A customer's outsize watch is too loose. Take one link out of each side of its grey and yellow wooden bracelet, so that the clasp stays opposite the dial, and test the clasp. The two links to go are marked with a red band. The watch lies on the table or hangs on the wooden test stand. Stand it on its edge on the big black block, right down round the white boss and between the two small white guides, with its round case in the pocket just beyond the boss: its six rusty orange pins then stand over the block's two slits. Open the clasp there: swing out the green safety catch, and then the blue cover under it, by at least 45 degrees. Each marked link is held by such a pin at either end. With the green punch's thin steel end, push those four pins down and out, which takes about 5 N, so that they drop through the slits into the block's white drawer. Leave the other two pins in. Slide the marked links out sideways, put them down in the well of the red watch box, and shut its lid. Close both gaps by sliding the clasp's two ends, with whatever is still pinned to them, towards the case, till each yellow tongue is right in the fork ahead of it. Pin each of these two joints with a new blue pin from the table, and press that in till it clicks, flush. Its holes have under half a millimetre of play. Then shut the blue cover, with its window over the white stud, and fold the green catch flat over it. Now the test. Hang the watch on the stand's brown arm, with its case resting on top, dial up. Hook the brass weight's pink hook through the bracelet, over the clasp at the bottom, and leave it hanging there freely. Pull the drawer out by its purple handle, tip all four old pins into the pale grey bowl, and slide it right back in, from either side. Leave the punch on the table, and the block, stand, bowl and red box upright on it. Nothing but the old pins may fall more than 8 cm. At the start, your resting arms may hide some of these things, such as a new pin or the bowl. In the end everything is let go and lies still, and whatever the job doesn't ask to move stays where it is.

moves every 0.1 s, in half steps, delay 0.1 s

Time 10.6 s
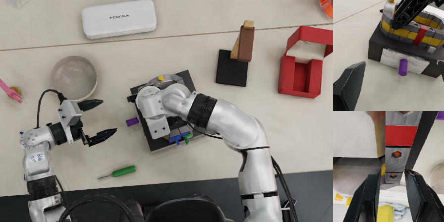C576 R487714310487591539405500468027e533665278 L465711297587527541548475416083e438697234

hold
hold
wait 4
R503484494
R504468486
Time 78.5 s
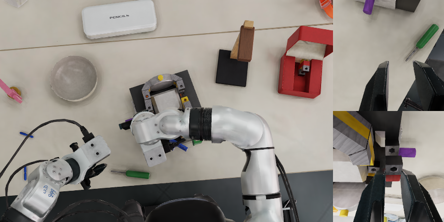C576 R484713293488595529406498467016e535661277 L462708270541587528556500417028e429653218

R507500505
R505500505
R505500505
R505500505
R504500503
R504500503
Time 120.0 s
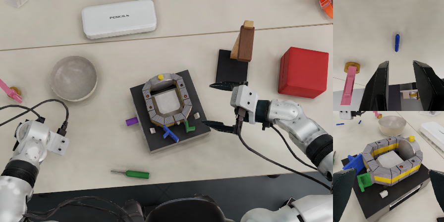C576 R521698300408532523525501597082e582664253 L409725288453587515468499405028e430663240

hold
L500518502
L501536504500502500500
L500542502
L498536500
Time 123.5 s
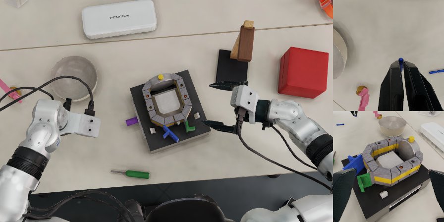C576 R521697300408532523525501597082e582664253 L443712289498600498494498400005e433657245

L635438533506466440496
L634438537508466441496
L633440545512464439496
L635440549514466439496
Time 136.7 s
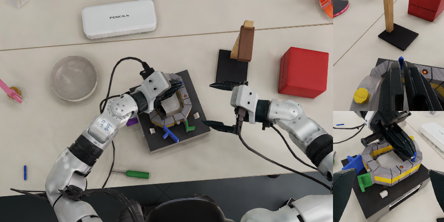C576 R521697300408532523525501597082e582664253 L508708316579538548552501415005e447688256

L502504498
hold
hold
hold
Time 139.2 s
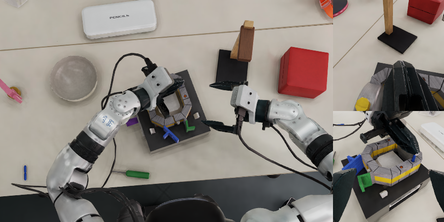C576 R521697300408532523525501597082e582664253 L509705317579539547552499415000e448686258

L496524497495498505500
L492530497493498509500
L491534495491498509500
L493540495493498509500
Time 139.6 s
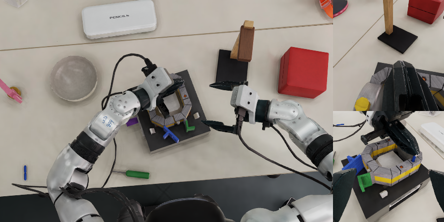C576 R521697300408532523525501597082e582664253 L509706317578541547552498415000e448687257

L494538497495498505500
L498534498
L498532498
L498528498
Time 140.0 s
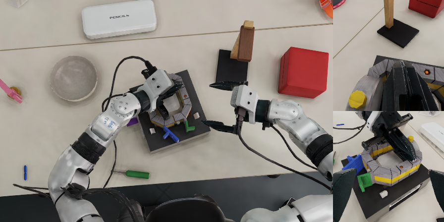C576 R521697300408532523525501597082e582664253 L509710317578541548553498415000e448688257

L497524495
L497524495495500505500
L497524494495500505500
L495524495495500505500
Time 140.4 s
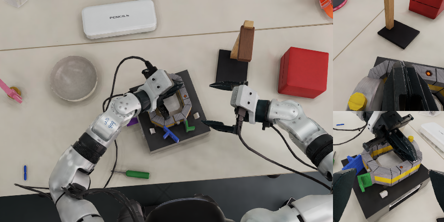C576 R521697300408532523525501597082e582664253 L509710317578540548553499415000e448688257

L497524494495500505500
L495524493495500505500
L497520495495500503500
L497518495495500503500
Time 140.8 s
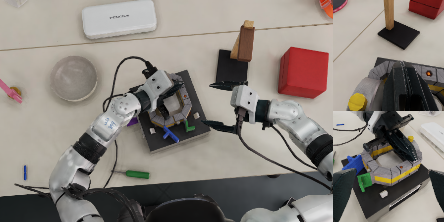C576 R521697300408532523525501597082e582664253 L509710317578539548552500415000e448688257

L497518495495500503500
L497518494495500503500
L497518495493500505500
L497520495493500505500
L497520495493500505500
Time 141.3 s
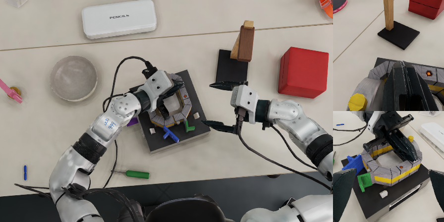C576 R521697300408532523525501597082e582664253 L509710317579540548552500414000e448688257

L497518494495498503500
L497518494495498503500
L497518495495498503500
L497518495494500503500
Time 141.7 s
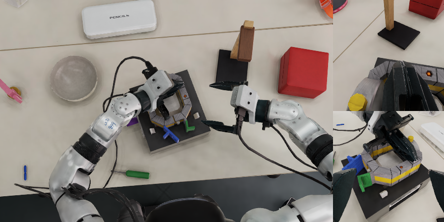C576 R521697300408532523525501597082e582664253 L509710317578539548552500415000e448688257

L497518495494500503500
L501496496498500502500
L505474497500502498500
L505458497
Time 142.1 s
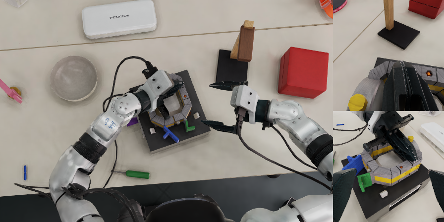C576 R521697300408532523525501597082e582664253 L509710317578541548552500415000e448687257

L504446499
L482448457497522510530
L458464411491542523530
L437482384489558535521
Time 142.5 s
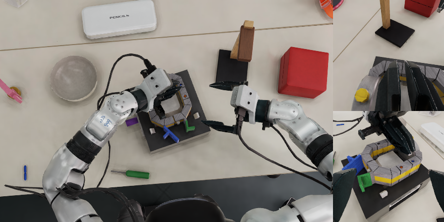C576 R521697300408532523525501597082e582664253 L503704311578550539545501410025e444681256

L439494374487568539505
L423502384492568543500
L414506391496570546500
L407510400502572547500
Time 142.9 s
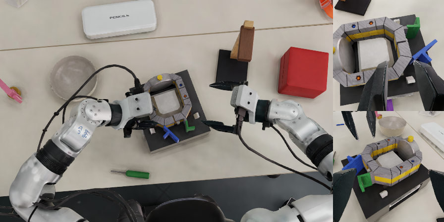C576 R521697300408532523525501597082e582664253 L490704290571571504507499400030e434671249

L396514407507574549500
L391518414514574548500
L386520422518576547500
L382526431522576545500
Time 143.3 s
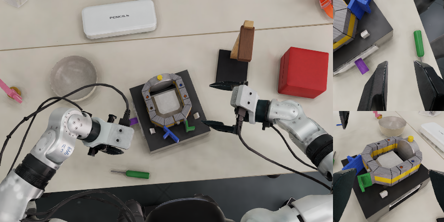C576 R521697300408532523525501597082e582664253 L470707275544589484466500406030e430664240

L380528437526576544500
L374530446531576541500
L373530452535576537500
L374532464538576530500
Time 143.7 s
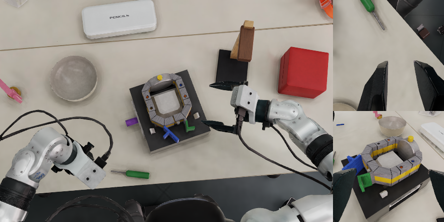C576 R521697300408532523525501597082e582664253 L447713265512599489430500428030e428658228

L371536468537574527500
L368540474535572523500
L364542475535566523500
L357544482533562521500
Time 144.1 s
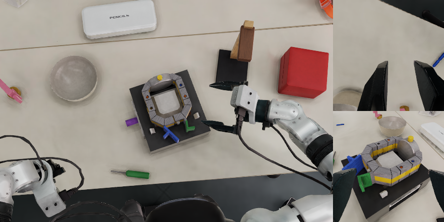C576 R521697300408532523525501597082e582664253 L426719262499599515407504463030e429653220

L358546490534562519500
L404530495520540513500
L449512491507520509500
L481500489
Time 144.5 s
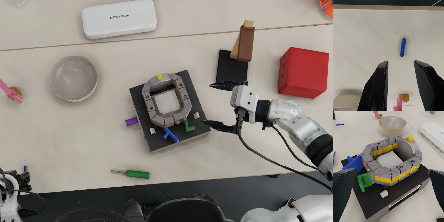C576 R521697300408532523525501597082e582664253 L410725262498595531401502489030e429653219

L488500488
L489500488
L488500486
L489500488
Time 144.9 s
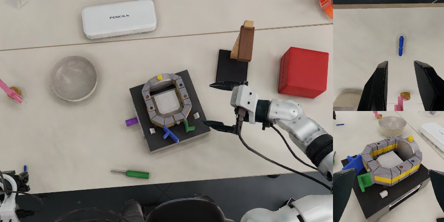C576 R521697300408532523525501597082e582664253 L409725262498595531401501490030e429653219

L495500491
L497500495
hold
hold
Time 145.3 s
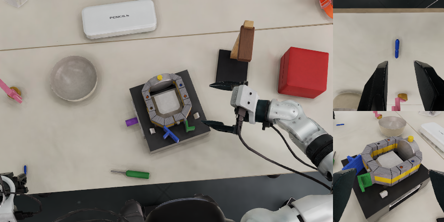C576 R521697300408532523525501597082e582664253 L408725261497595530401500489030e429653219

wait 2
L502518502
L503536505500502500500
L503542506
L499536506
L497526506
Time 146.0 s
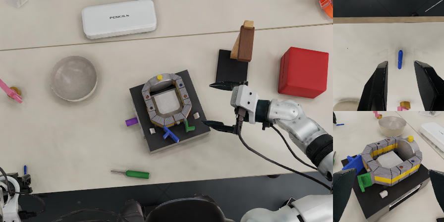C576 R521697300408532523525501597082e582664253 L409732261498596529400501490030e428656221

L499522504
L499512504
L501506504
L502502502500500498470
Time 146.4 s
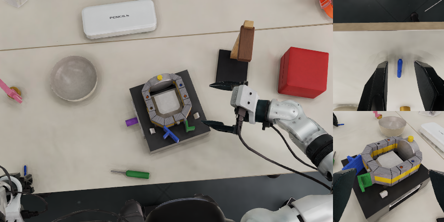C576 R521697300408532523525501597082e582664253 L408734261497596529400500490030e427658222

L504502503500500498470
L502504500500500500483
hold
hold
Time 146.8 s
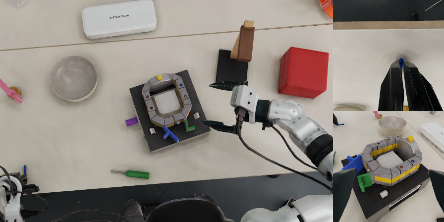C576 R521697300408532523525501597082e582664253 L408734261497595530401500490005e427658222

L504502501
L504502501
L504502501
L504502501
L504502501
L504502499
L504502501
L504502501
L504502501
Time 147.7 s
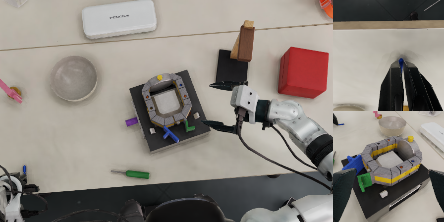C576 R521697300408532523525501597082e582664253 L408734261497595530401500490005e427657222

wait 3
L502488500
L502474500
L502454500
L495440505
L533442523493482481496
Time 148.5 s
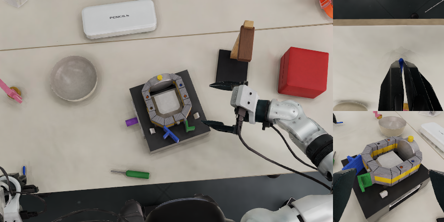C576 R521697300408532523525501597082e582664253 L409728261498596529401501489005e428656222

L571450538481464459496
L597450546473448444496
L603450545470444441496
L603446543470442439496
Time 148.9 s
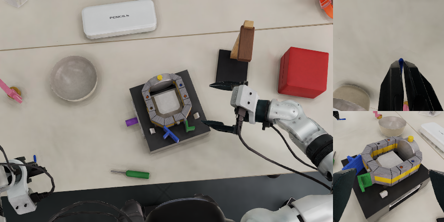C576 R521697300408532523525501597082e582664253 L423722269517597517410523463005e427658227

L605444545472442438496
L607444547475442436496
L604446551475440436496
L604450551470438437496
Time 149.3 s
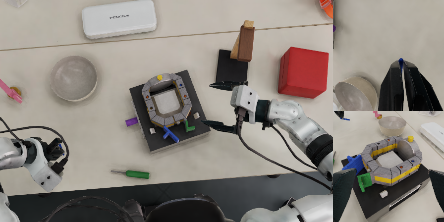C576 R521697300408532523525501597082e582664253 L441713277545588512438540432005e428661235

L608452553471438435496
L609450556471440435496
L607448557470440437496
L605446559472442440496
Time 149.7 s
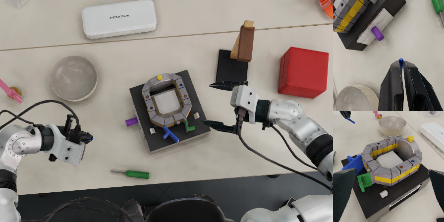C576 R521697300408532523525501597082e582664253 L460707285570570517482540410005e428660236

L607446561472442440496
L605446561472442440496
L605442561472442440496
L601448560474444440496
